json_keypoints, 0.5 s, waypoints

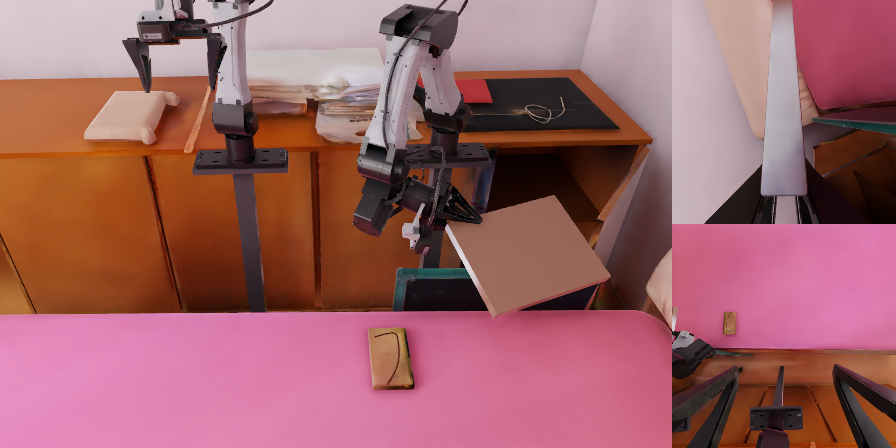R 274 -273 504, 46 1 -89, -1 -100 -1, 98. L 301 219 235, 41 88 -25, -35 -10 -93, 18. Camera 1131 -75 855, -80 4 -59, 5 100 0
{"right": {"points": [218.9, -274.0, 610.3, 274.9, -214.2, 504.6, 273.6, -332.4, 503.2]}, "left": {"points": [251.1, 114.0, 264.8, 294.1, 217.2, 217.4, 307.5, 220.8, 252.5]}}

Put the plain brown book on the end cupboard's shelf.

{"right": {"points": [218.8, -273.9, 610.5, 274.9, -214.1, 504.8, 273.6, -332.3, 503.3]}, "left": {"points": [200.6, 250.2, 276.0, 173.3, 359.8, 234.3, 177.0, 366.0, 252.9]}}
